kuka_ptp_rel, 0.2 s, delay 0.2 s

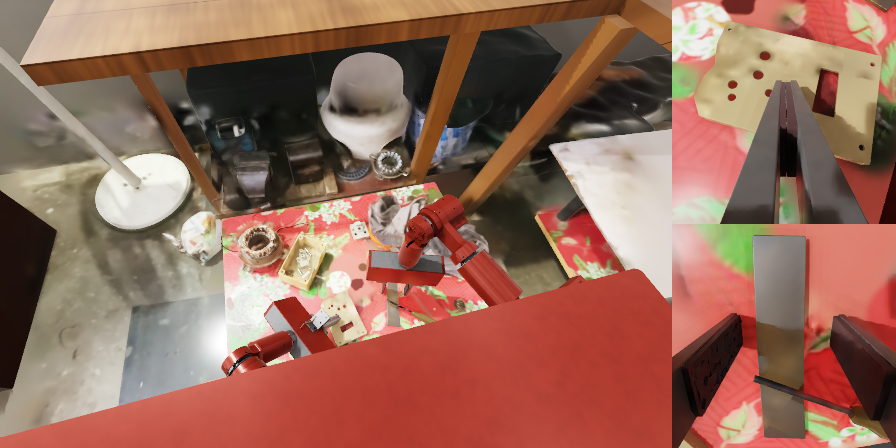R joints 118 -85 -114 -73 15 97 42, 370 -239 12, 1 0 -100, -34 -94 0, 53. L joints -77 -104 149 -81 13 44 7, 327 -67 26, 29 -61 -74, -90 -43 0, 0. Torso joints 360. Base. Head -14 57. Camera 110 -17 806, 52 -13 -84, -25 -97 0

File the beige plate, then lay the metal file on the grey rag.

R: PTP_REL {A1 0.00, A2 0.00, A3 0.00, A4 -0.39, A5 0.00, A6 0.00, A7 0.12}
R: GRIP(53.2)
